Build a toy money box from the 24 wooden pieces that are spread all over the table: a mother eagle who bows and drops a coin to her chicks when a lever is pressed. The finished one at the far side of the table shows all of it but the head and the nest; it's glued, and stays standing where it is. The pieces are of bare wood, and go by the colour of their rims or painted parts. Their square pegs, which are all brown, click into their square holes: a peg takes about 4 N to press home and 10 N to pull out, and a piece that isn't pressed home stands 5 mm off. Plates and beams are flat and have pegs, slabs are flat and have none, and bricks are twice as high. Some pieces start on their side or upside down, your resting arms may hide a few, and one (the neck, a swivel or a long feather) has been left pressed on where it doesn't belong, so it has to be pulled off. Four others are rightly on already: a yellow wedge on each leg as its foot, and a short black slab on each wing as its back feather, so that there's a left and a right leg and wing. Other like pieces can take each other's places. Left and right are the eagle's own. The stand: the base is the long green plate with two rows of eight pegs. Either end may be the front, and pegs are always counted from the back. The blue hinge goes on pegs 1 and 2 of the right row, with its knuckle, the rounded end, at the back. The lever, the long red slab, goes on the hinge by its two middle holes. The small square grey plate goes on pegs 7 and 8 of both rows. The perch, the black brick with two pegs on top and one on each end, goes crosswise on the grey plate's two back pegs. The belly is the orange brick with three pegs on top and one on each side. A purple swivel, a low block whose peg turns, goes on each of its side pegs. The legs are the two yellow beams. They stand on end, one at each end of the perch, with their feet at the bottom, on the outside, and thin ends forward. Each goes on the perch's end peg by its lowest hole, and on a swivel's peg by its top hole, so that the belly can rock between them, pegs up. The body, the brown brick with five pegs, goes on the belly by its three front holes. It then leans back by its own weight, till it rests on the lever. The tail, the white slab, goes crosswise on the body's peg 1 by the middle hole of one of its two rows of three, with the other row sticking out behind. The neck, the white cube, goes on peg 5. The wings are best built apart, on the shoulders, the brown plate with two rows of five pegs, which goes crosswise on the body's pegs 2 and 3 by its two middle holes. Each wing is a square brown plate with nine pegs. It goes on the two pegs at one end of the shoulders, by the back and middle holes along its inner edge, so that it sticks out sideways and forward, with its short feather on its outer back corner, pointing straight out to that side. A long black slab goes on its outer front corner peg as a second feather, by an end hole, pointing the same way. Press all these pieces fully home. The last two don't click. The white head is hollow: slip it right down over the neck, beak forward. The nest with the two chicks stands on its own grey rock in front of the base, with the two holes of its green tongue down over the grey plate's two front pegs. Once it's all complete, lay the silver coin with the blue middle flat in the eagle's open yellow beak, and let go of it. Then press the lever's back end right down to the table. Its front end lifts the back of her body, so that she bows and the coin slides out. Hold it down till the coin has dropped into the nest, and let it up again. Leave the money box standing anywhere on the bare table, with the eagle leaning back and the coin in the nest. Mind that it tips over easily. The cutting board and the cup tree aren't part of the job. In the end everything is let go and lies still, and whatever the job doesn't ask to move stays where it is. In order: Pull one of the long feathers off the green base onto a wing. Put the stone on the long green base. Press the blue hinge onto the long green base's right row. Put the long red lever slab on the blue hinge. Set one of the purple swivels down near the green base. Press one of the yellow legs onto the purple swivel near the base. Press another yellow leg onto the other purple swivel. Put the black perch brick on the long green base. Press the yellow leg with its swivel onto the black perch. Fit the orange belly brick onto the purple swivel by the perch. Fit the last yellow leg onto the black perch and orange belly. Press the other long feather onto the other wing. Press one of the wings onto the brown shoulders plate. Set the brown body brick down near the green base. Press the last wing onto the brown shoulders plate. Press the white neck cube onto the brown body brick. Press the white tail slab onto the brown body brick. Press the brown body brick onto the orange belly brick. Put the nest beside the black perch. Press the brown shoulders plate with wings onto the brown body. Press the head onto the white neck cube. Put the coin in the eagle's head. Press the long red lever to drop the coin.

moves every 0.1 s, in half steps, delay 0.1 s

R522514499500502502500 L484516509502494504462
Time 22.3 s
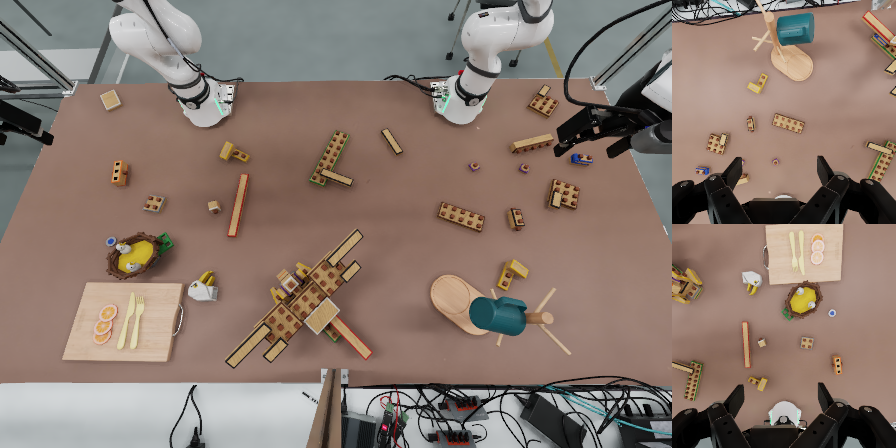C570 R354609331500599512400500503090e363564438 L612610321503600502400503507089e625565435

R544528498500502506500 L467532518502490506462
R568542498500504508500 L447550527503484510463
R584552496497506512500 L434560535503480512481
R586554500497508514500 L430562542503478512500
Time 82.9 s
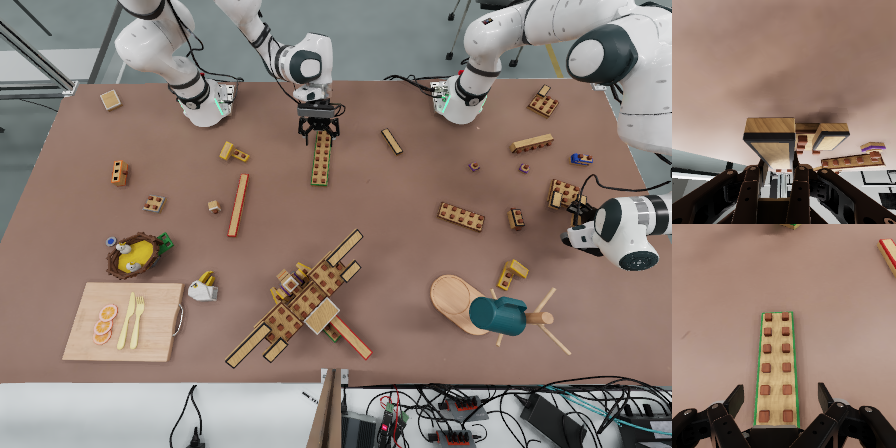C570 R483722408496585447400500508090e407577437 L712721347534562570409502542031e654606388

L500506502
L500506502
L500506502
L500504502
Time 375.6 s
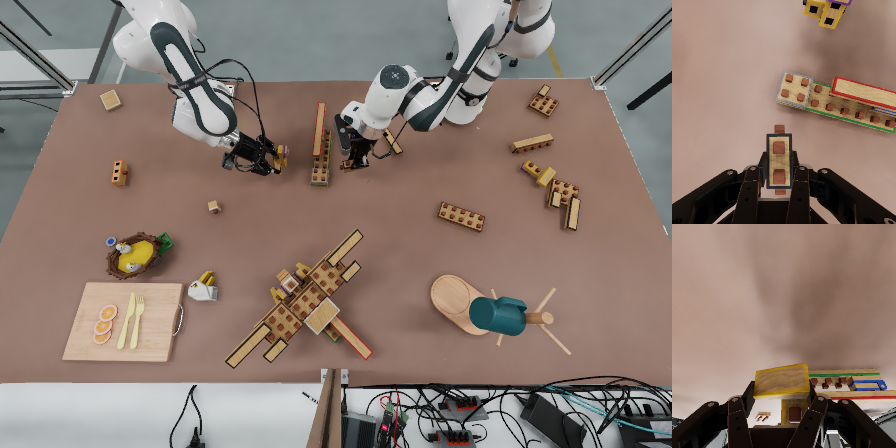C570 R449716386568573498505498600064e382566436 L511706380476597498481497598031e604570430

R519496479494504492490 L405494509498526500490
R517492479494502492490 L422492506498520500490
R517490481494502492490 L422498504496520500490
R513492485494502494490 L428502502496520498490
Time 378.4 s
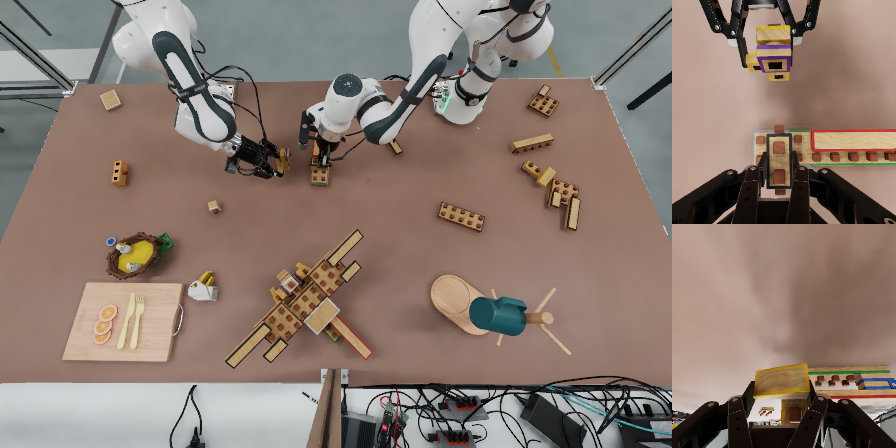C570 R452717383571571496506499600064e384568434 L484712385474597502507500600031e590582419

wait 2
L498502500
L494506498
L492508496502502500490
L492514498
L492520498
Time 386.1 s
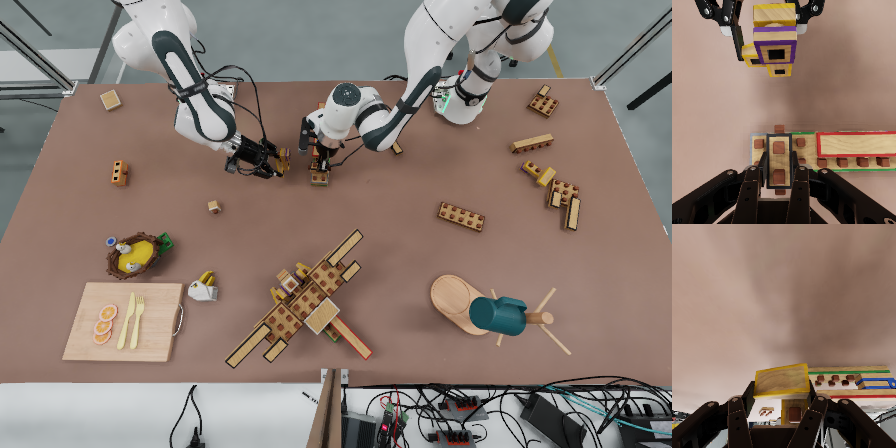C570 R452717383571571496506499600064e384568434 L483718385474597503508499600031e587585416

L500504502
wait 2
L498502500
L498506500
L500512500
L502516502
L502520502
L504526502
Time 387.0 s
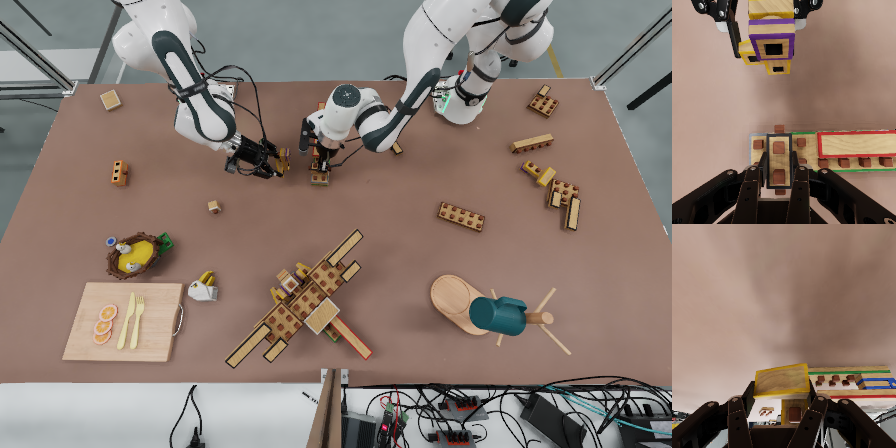C570 R452717383571571496506499600064e384568434 L483719385474597503508499600031e587586416

L506530502
L508536504
L510540505502500498490
L512544505
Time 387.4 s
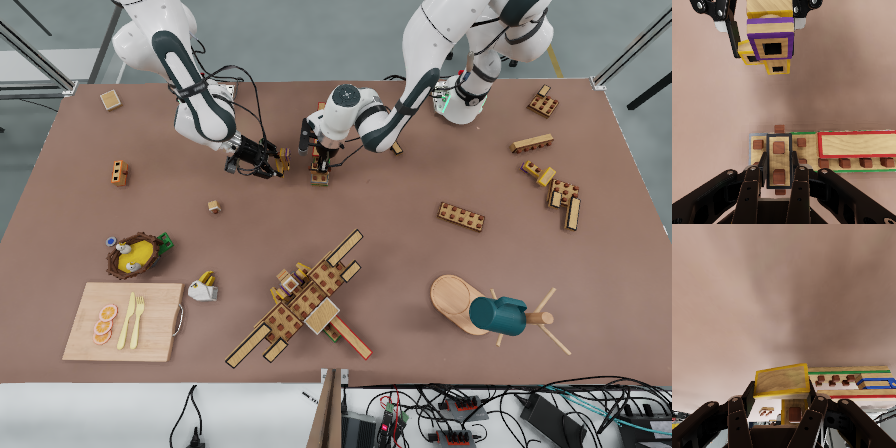C570 R452717383571571496506499600064e384568434 L483720385474597502508500600031e586586416

L512540505
L512536505
L500500500500500500490
hold
L500498500
hold
R510512499
R518524497
R532528496 L500500500
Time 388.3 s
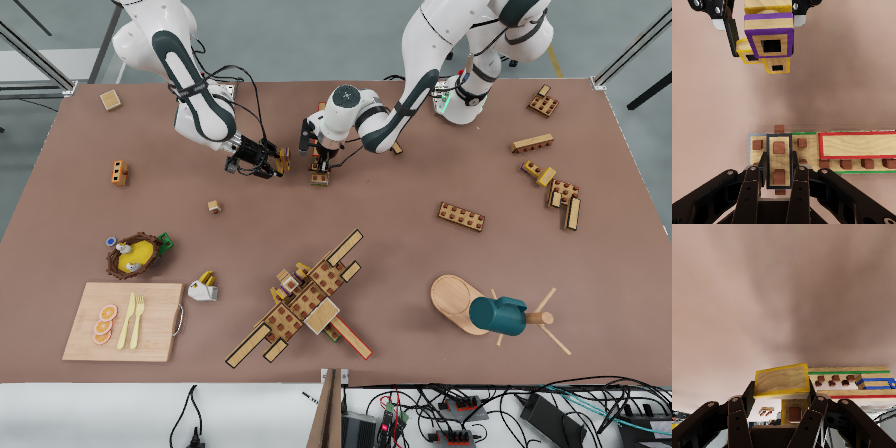C570 R452717383571571496506499600064e384568434 L483721385474597502509500600031e586586415

R540534494 L500502500
R547536488
R545538486 L500504500
R543540482
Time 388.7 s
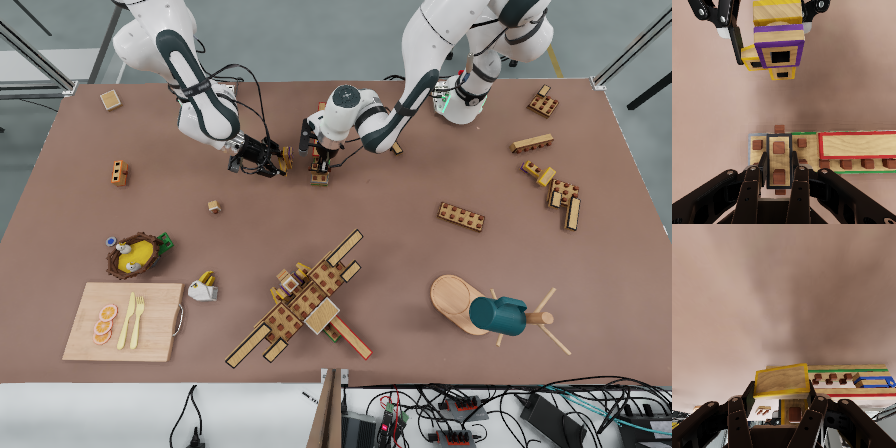C570 R455717385571570497505499600064e385568434 L483721385474597502509500600031e586586415

R539538482500506502490
R537536482498506502490
R535534482498506502490
R535532484
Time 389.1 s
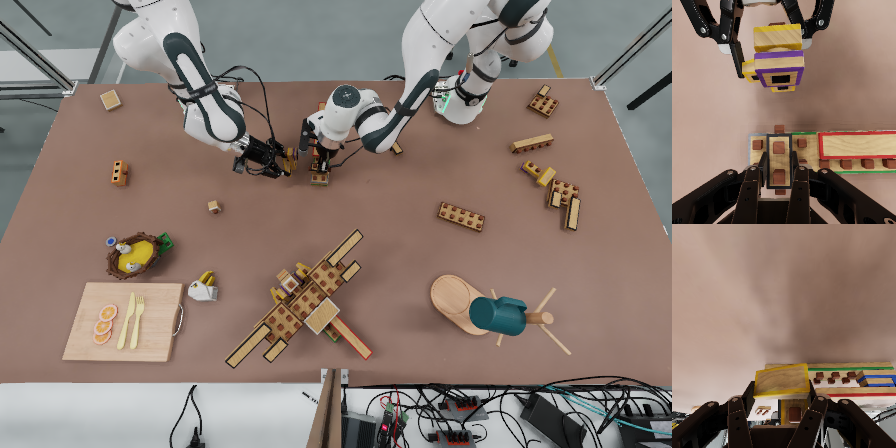C570 R458717384571570497505499600064e387569433 L483721385474597502509500600031e586586415

R531532484
R525532483
R519532483
R517532485
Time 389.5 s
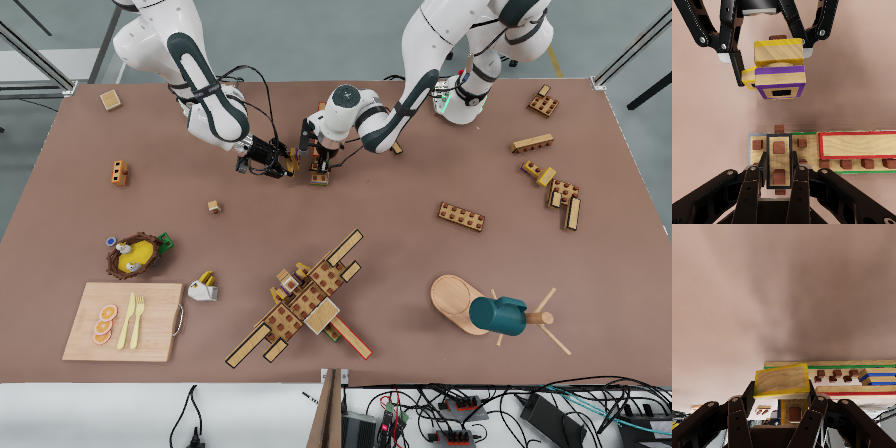C570 R461717384571570497505499600064e389569433 L483721385474597502509500600031e586586415

R515532485
R513532489
R506530492
R498524496
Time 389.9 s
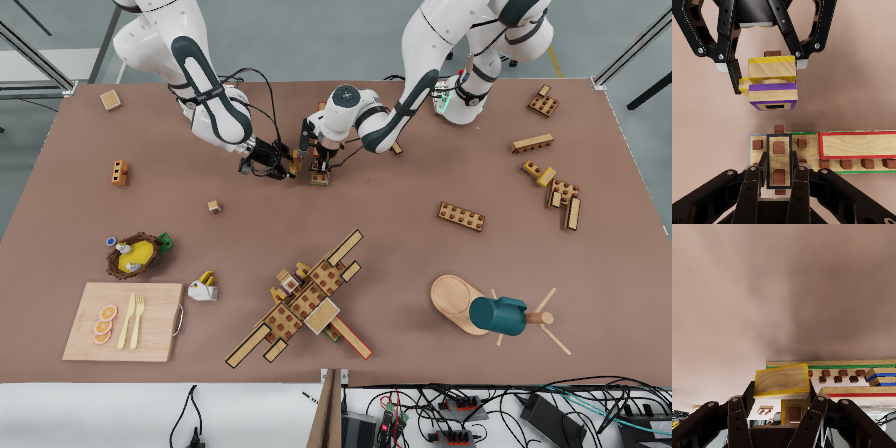C570 R463719383571570495507500600064e391571431 L483721385474597502509500600031e586586415

R496514498
R494502498
R496492498
R496488498
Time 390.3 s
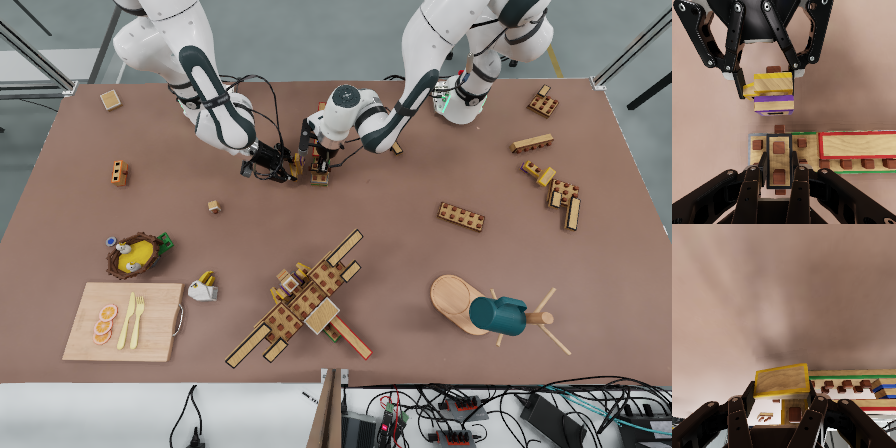C570 R463723382570571495507500600064e394573429 L483721385474597502509500600031e586586415

R496486498
R498488500
R500488502
R500488504
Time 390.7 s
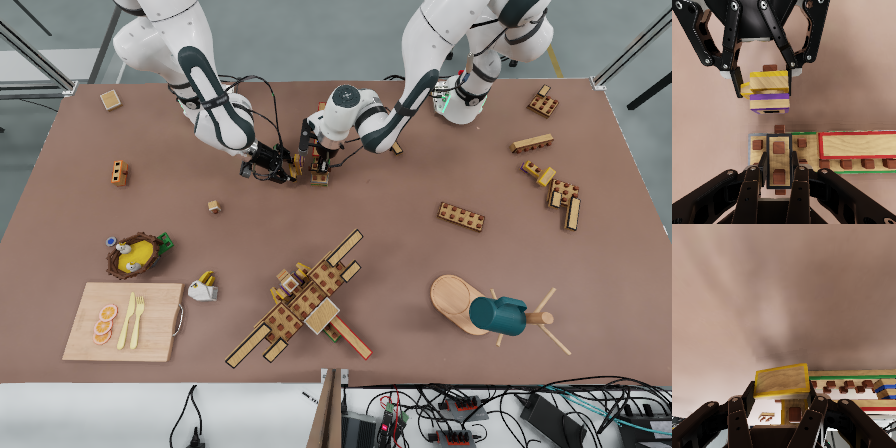C570 R463723382570571495507500600064e394573429 L483721385474597502509500600031e586586415

R502488506
R500488504
R498492506
R496496506
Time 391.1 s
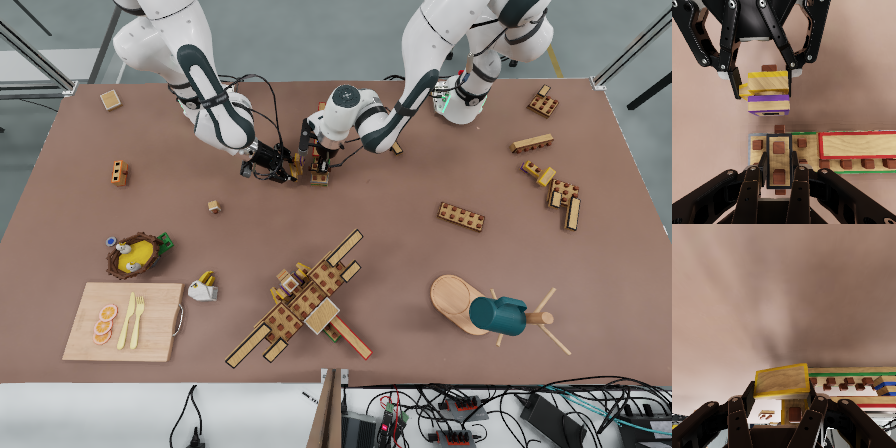C570 R463722381570571495507500600064e393572429 L483721385474597502509500600031e586586415

R494500508
R494502508
R494502506
R498500504
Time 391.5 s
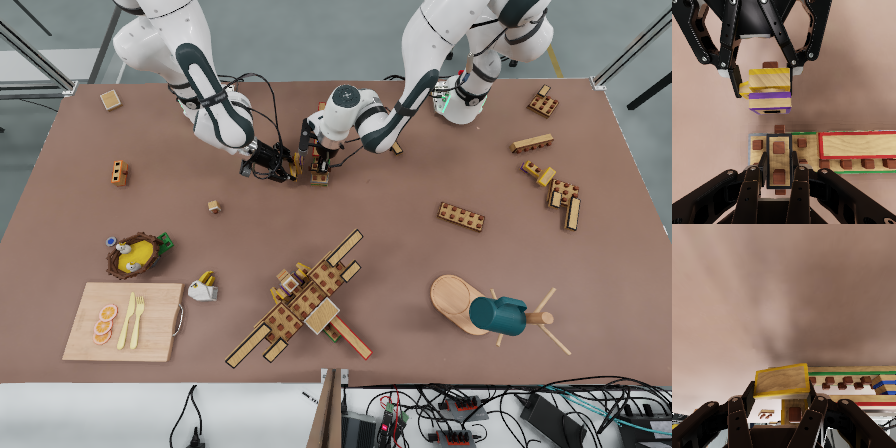C570 R463721382571571495507500600064e393572430 L483721385474597502509500600031e586586415

hold
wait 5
R508500498
R514500499500500498490
R516500499
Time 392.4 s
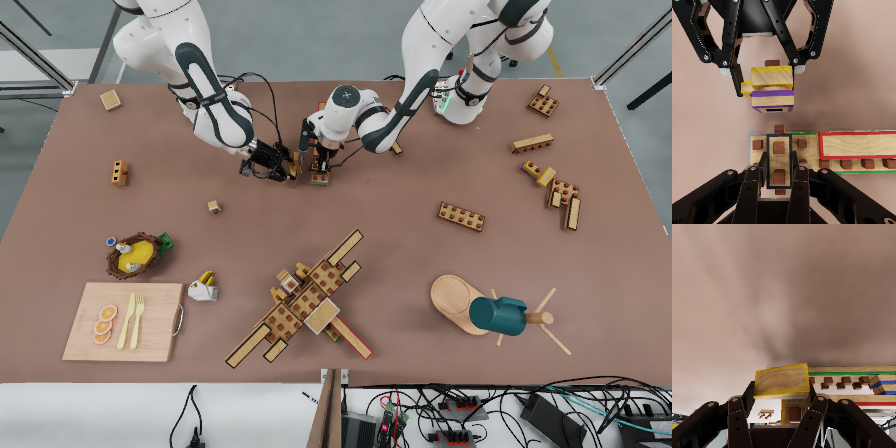C570 R463721382571571495507500600064e392572430 L483721385474597502509501600031e586586415

R520500497
R524500493
R526500491
R529500489
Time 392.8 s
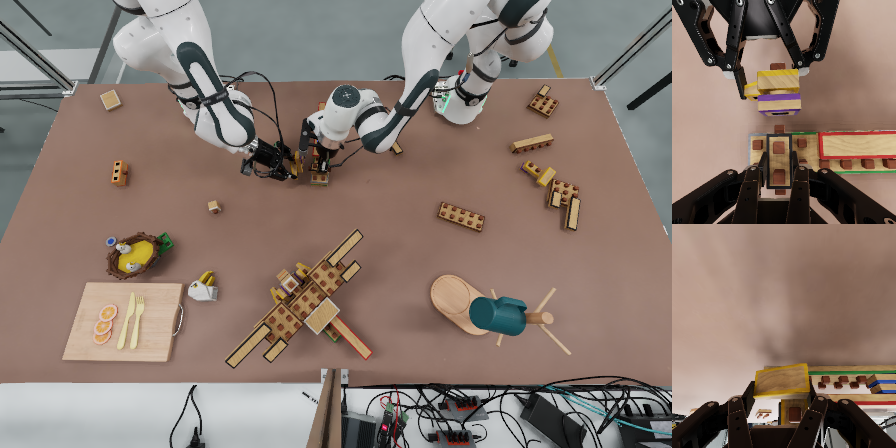C570 R464721384571570496506500600064e393572430 L483721385474597502509501600031e586586415

R523502487
R519504487
R515506487
R513508489
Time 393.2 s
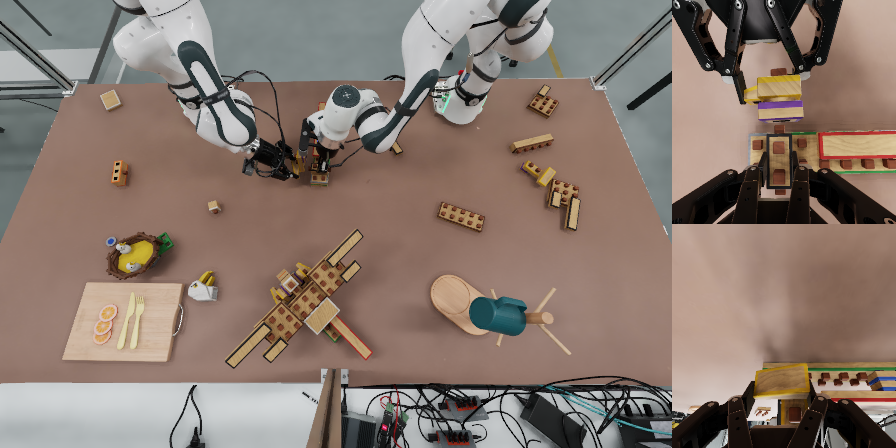C570 R466720383571570496505500600064e393572430 L483721385474597502509501600031e586586415

R513508489
R513508491
R508512494
R506514498
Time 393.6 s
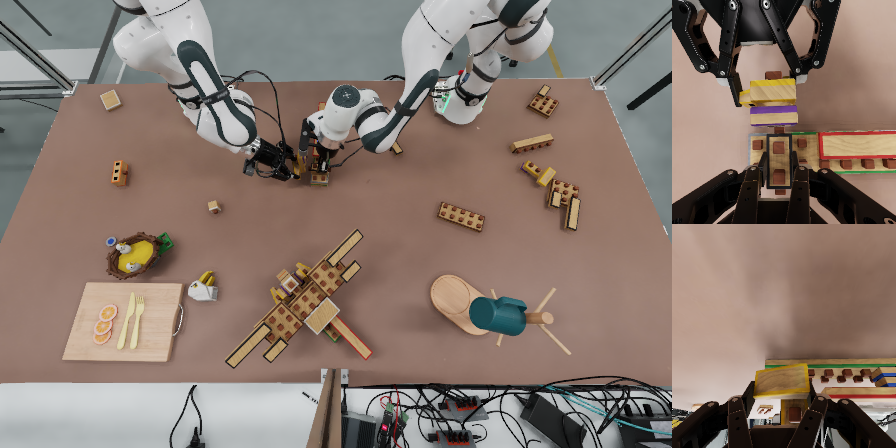C570 R467720382572569495507501600064e393572430 L483721385474597502509501600031e586586415

R502516500
R502514502
R500512500
R500506500
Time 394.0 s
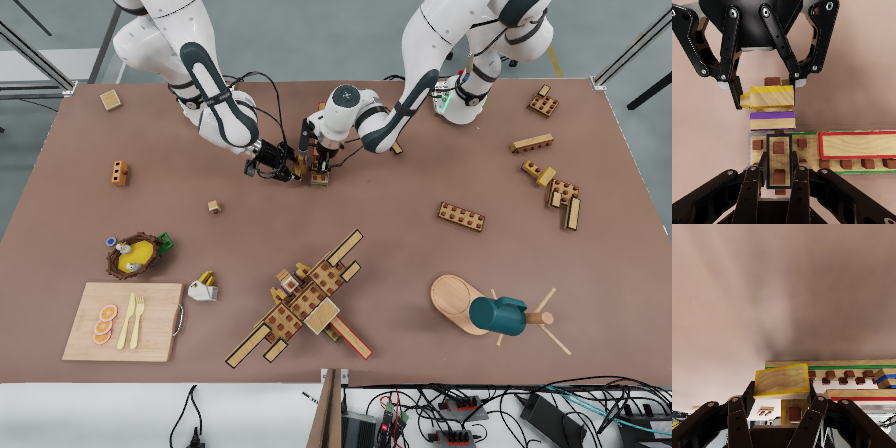C570 R467721382571570495507500600064e394572429 L483721385474597502509501600031e586586415

hold
R498496498
R498494498
R498494500
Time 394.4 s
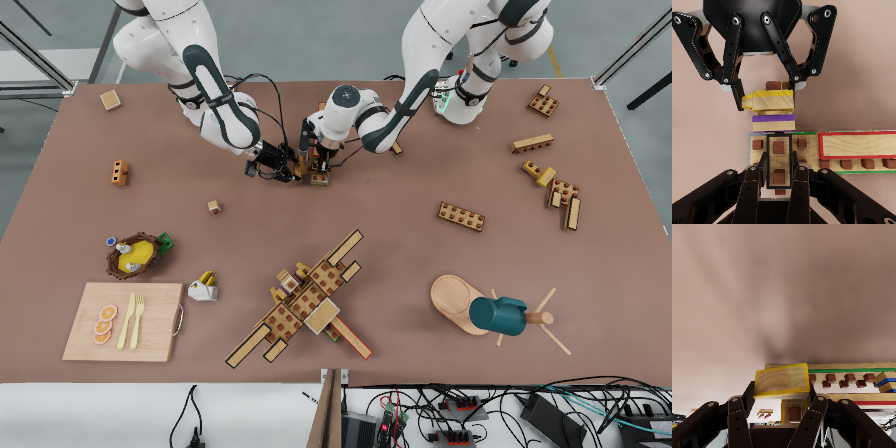C570 R467722382571570495507500600064e395573429 L483721385474597502509501600031e586586415

R498494500
R498494500
R498494500
R498494500
R500494500
R500494502
R500494502
R500494502
R500494502
R504494500
R506494500
R508496500
R508496500
R508498500
R506500500
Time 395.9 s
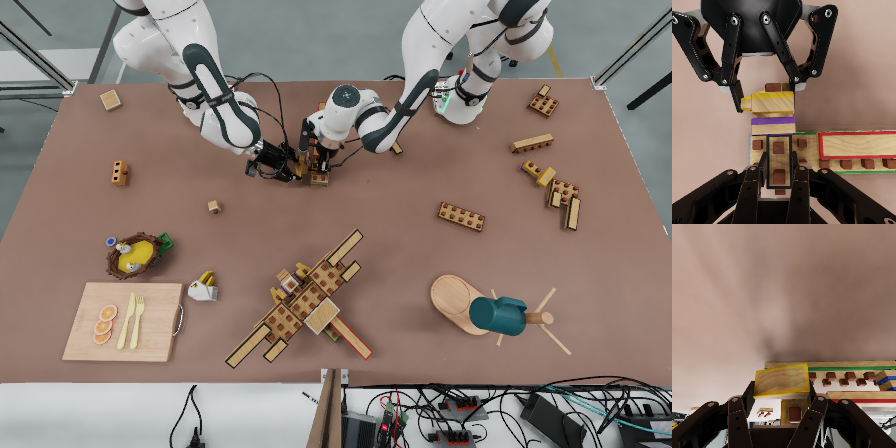C570 R468721382571570495507500600064e395573429 L483721385474597502509501600031e586586415

R504500498
hold
hold
hold
hold
hold
hold
R496502502
R492504504
R494504504
R498502504
R500502504
R502502502
R500502502
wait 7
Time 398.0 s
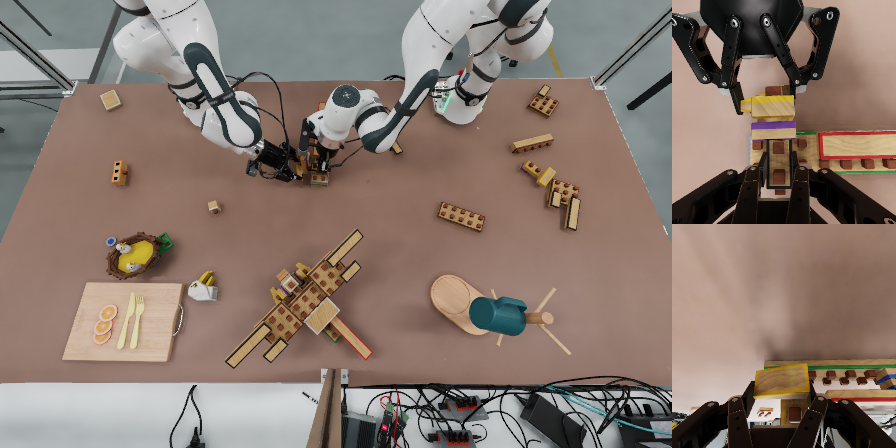C570 R469721382571570495507500600064e395573429 L483721385474597502509501600031e586586415

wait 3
R494504500
R490504499
R494504502
R498504502
R502504504
